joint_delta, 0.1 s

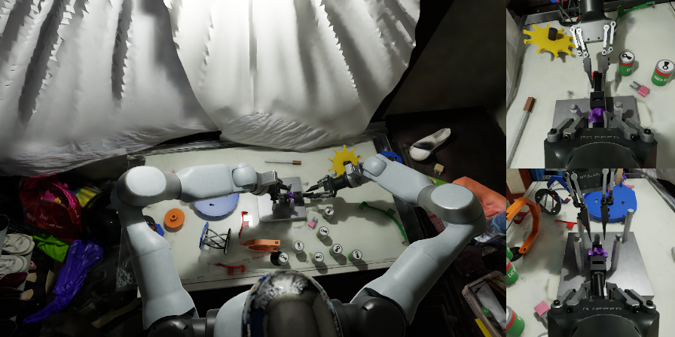R joints -148 -41 68 74 68 24 -53, 475 -213 81, 0 76 -65, 100 0 -1, 24. L joints 145 70 -79 -92 -80 12 15, 475 -128 113, 11 -62 -77, -99 -1 -14, 23. Camera 14 46 1230, 46 -3 -89, -8 -100 0

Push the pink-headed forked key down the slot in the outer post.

R559515486527454482480499 L468479508468548474509501
